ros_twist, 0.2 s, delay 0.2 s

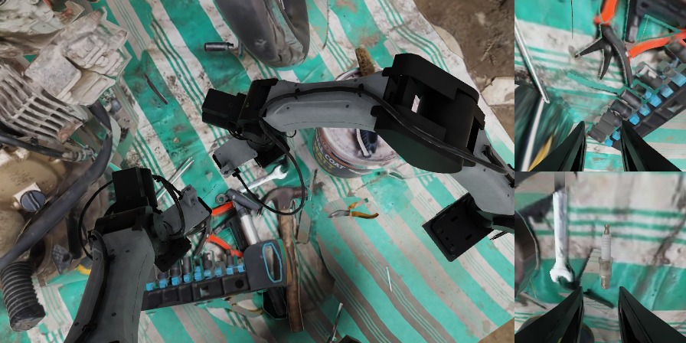R 345 -48 59, -2 -1 -100, 100 1 -2, 35. L 287 209 101, -2 1 -100, -98 -19 1, 35. Camera 177 77 862, 16 -11 -98, -56 -83 0

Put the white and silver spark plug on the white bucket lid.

right_twist: {linear: {x: 0.007, y: 0.005, z: -0.061}, angular: {x: 0.00, y: 0.00, z: 0.00}}
right_gripper: {position: 0.035}
left_twist: {linear: {x: 0.000, y: 0.000, z: 0.000}, angular: {x: 0.00, y: 0.00, z: 0.00}}
left_gripper: {position: 0.034}
